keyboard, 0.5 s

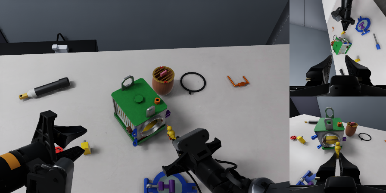R 90 628 300, -42 49 76, 88 1 48, 8. L -132 451 217, 55 54 64, -20 83 -53, 40. Camera 719, 0 81 59, 100 0 0

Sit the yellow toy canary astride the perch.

R> a17 f6 w10 q2 x8
